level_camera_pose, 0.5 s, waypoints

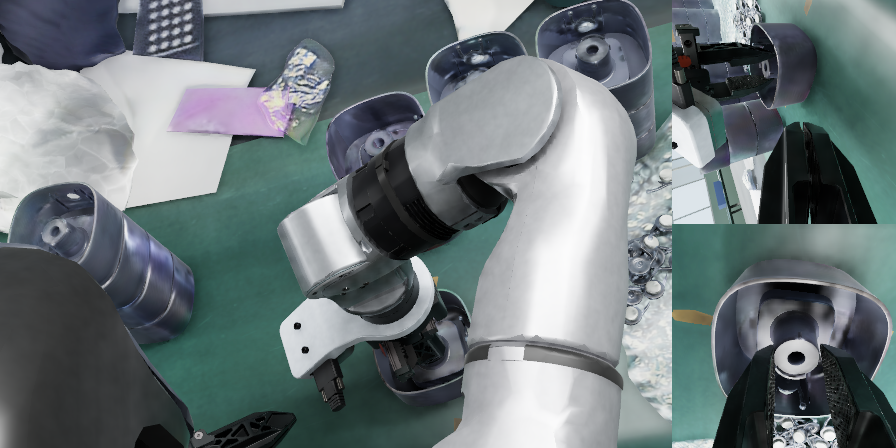R -155 664 235, 2 100 0, -32 1 95, 24. L -263 635 168, 76 46 46, -39 89 -25, 0. Camera 702, -29 84 45, 94 33 0
R461666309502600500468501595024 L434659292576546546461589475000

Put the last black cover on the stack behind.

R461661309501600500468501595000
